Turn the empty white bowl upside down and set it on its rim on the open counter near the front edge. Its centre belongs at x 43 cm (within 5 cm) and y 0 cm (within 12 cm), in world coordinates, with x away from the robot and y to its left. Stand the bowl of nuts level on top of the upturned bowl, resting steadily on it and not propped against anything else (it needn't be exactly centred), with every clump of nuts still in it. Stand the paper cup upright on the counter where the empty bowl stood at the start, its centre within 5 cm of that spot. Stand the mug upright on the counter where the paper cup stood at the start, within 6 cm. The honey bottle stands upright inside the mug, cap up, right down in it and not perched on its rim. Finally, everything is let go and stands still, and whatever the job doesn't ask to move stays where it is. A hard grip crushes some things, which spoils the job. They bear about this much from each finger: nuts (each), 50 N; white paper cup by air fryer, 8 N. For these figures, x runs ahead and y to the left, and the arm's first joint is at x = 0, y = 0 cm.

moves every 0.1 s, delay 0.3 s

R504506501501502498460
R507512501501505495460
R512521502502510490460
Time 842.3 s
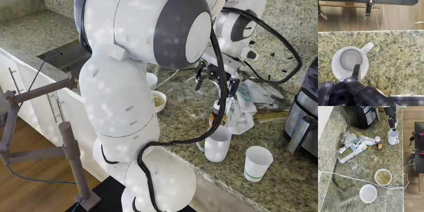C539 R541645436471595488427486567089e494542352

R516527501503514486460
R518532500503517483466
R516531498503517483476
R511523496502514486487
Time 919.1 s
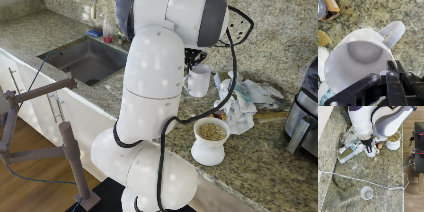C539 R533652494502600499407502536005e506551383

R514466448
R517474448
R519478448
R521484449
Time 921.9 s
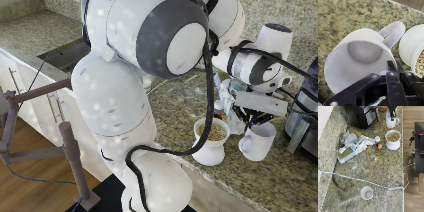C539 R575663416498600498407499537005e494542349

R505523489502499497496
R504518492502498497496
R504514494502498497496
R504511494502498497496
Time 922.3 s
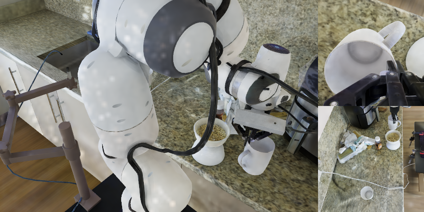C539 R575674410498600498407499537005e497543351

R504508494502499497496
R504505494503499497496
R503504495503499497496
R503504495503499498496
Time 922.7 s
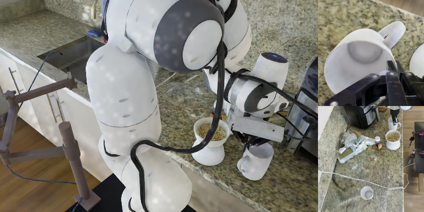C539 R575679410498600498407499537005e500543354

R502505496502499498496
R502504496502499498496
R502502497503499497496
R503499497503499497496
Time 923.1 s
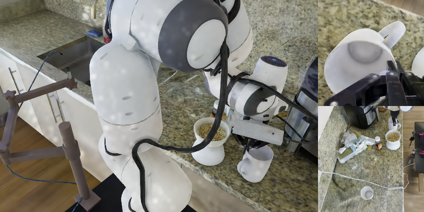C539 R575682409498600498407499537005e502543355

R502499496503499498496
R501499496502499498496
R501499496502499498496
R500498496
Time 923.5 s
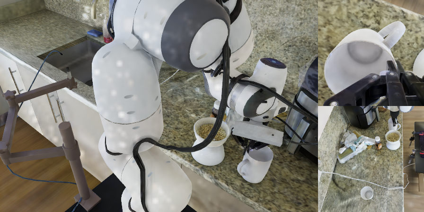C539 R576683409499600498407499537005e503543356

R499498497
R497498498
R496498499
R497498500
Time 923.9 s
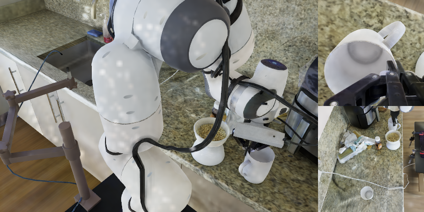C539 R577683409500600499407500536005e503543356

R498497501
R499497501
R500498502
R501498502
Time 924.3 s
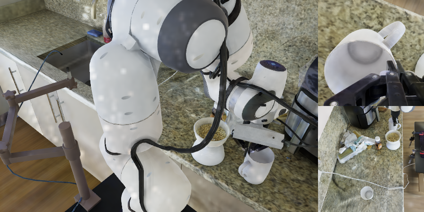C539 R576683408501600500407501536005e502543355

R501498502
R501498501
hold
hold
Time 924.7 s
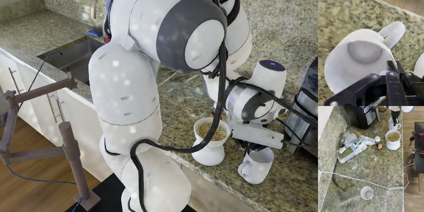C539 R576683408501600500407501536005e501543355

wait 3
R500500500500500500526
R500500500500500500526
R500500500500500500523
R498503499499500501513
R497505498
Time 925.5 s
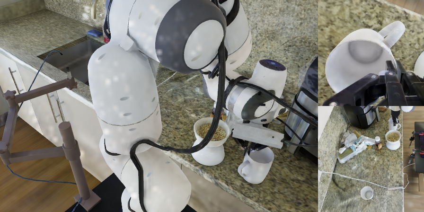C539 R576682408501600500407501536013e501543354

R497505498
R498505499
R499505499
R499504500
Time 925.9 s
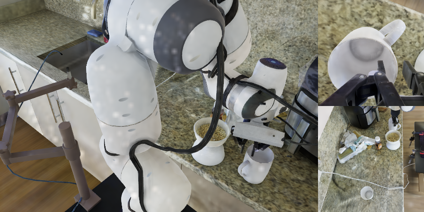C539 R576681409501600501407501536031e501543354

R500504500
R500502501
hold
R501488501
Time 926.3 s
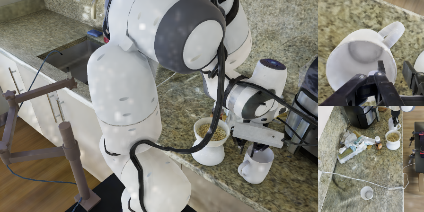C539 R576682408500600500407500536031e501543354

R502477502
R499458509501500499535
R496442515501500499535
R492438525501500499532
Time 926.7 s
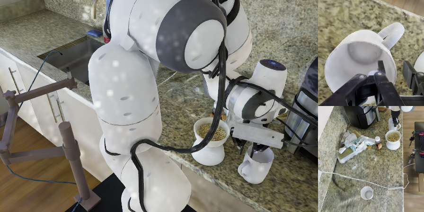C539 R576682408500600499407500536031e501543354

R488440532501501499522
R485450536501502499512
R485460538
R485468539
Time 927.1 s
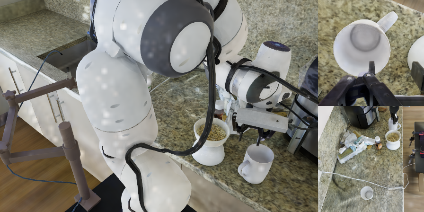C539 R576669413500600500406501534059e495543351

R486473540
R487477542
R488480544
R489484546
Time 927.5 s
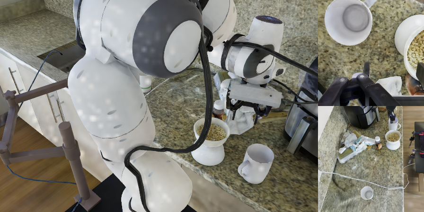C539 R572657424502600500406501534066e492542349

R489488548
R489493549499502502500
R489498550499502502500
R490505549499502502500
